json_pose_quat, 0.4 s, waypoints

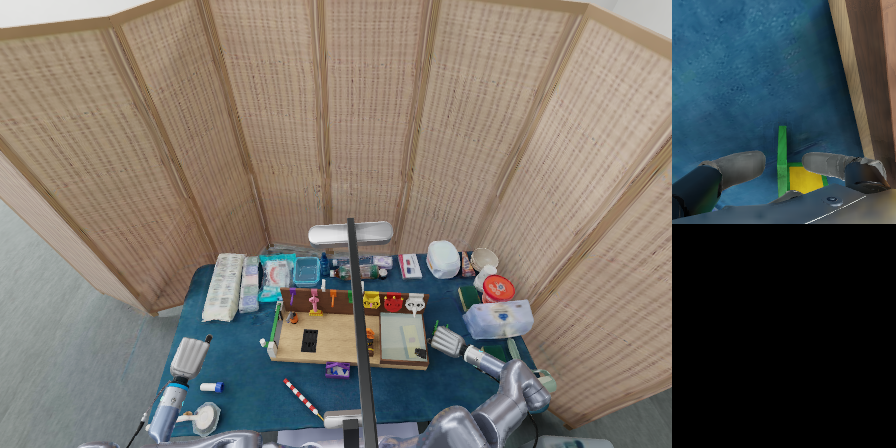R 383 -378 38, 21 -12 -97, 49 87 0, 28, tips -12 99 119, -23 129 134, -28 81 85, -45 82 78, -63 85 73. L 316 446 247, 44 3 -90, 86 -30 41, 63, tips -2 82 133, 13 139 149, 16 84 79, 34 90 74, 51 88 66. Camera -105 22 1252, 69 -2 -73, -5 -100 -2
{"right": {"position": [0.383, -0.378, 0.038], "rotation": [0.117, 0.249, 0.961, -0.032], "gripper": 0.028, "thumb": [-0.012, 0.099, 0.119], "index": [-0.023, 0.129, 0.134], "middle": [-0.028, 0.081, 0.085], "ring": [-0.045, 0.082, 0.078], "little": [-0.063, 0.085, 0.073]}, "left": {"position": [0.316, 0.446, 0.247], "rotation": [0.121, 0.783, 0.579, 0.192], "gripper": 0.063, "thumb": [-0.002, 0.082, 0.133], "index": [0.013, 0.139, 0.149], "middle": [0.016, 0.084, 0.079], "ring": [0.034, 0.090, 0.074], "little": [0.051, 0.088, 0.066]}}

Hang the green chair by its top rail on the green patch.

{"right": {"position": [0.384, -0.379, 0.031], "rotation": [0.112, 0.249, 0.962, -0.032], "gripper": 0.025, "thumb": [-0.012, 0.098, 0.120], "index": [-0.023, 0.130, 0.134]}, "left": {"position": [0.317, 0.446, 0.247], "rotation": [0.121, 0.782, 0.580, 0.193], "gripper": 0.070}}
